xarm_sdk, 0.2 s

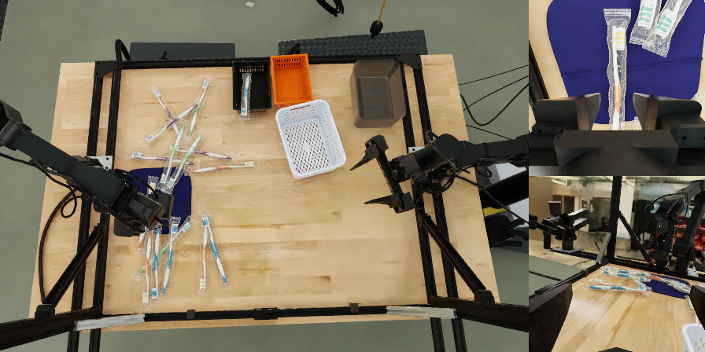R -69 -229 184, -35 94 7, 94 34 9, 80. L -81 322 49, 1 0 -100, -13 -99 0, 38. Camera -270 3 1027, 26 -1 -96, -3 -100 0
right.set_servo_cartesian([-68.9, -229.0, 183.7, 53.0, -83.4, -122.9])
right.set_gripper_position(850)
left.set_servo_cartesian([-81.2, 321.6, 48.9, -179.7, -0.7, -7.3])
left.set_gripper_position(410)

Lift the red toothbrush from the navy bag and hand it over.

right.set_servo_cartesian([-68.7, -228.9, 183.5, 53.1, -83.5, -123.0])
left.set_servo_cartesian([-81.7, 320.8, 40.5, -179.3, -0.4, -7.7])
left.set_gripper_position(412)
